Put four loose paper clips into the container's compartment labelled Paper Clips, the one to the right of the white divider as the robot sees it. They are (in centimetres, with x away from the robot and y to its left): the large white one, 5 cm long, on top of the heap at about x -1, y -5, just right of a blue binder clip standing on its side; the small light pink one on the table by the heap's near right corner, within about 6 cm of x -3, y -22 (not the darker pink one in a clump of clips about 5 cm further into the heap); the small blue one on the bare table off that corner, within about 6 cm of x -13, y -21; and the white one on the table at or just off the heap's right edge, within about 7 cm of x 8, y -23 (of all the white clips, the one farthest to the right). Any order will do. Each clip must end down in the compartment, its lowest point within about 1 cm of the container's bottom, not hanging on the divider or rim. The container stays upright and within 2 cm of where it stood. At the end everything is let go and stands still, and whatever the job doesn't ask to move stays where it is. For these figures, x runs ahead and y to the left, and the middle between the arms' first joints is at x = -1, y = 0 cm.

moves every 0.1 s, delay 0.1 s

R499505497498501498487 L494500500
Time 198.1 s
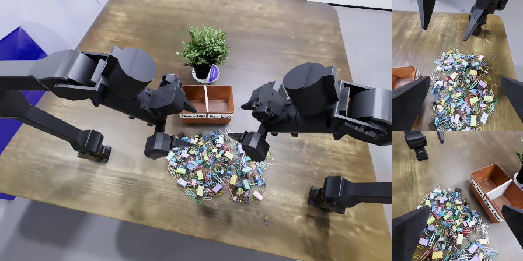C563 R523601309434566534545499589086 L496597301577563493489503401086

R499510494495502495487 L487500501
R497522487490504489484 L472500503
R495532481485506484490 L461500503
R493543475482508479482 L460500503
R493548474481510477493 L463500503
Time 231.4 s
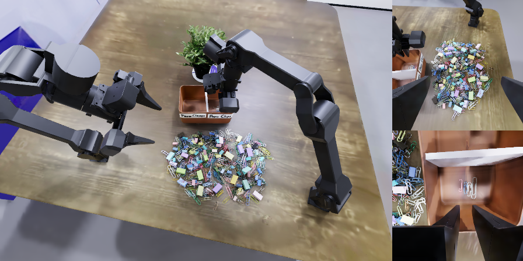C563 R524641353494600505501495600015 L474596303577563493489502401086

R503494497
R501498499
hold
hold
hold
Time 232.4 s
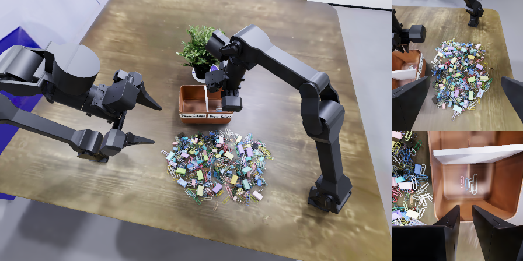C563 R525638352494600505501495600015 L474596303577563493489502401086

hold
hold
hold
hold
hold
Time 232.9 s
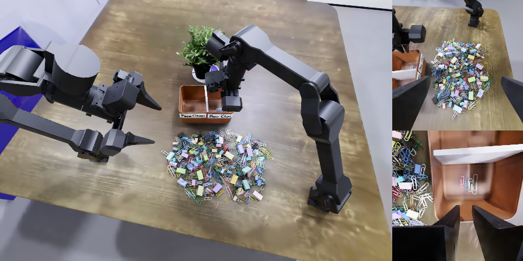C563 R525638352494600505501495600015 L474596303577563493489502401086

done
